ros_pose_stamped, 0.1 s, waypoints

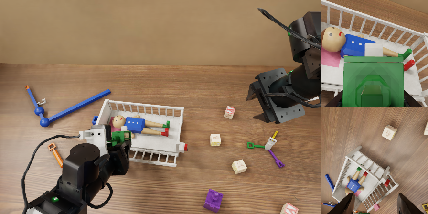R 340 -188 272, 33 27 -91, -85 -34 -41, 39. L 305 141 133, 86 -25 -45, -9 -93 36, 39. Camera 7 -5 703, 60 6 -80, 5 -100 -4
right_pose: {position: {x: 0.3398, y: -0.1880, z: 0.2718}, orientation: {x: -0.817, y: 0.535, z: -0.065, w: 0.206}}
right_gripper: {position: 0.0388}
left_pose: {position: {x: 0.3054, y: 0.1407, z: 0.1327}, orientation: {x: 0.850, y: 0.053, z: 0.493, w: 0.179}}
left_gripper: {position: 0.0389}

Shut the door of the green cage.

right_pose: {position: {x: 0.3396, y: -0.1878, z: 0.2723}, orientation: {x: -0.816, y: 0.534, z: -0.059, w: 0.211}}
right_gripper: {position: 0.0399}
left_pose: {position: {x: 0.3011, y: 0.1843, z: 0.1326}, orientation: {x: 0.851, y: 0.167, z: 0.474, w: 0.152}}
left_gripper: {position: 0.0272}
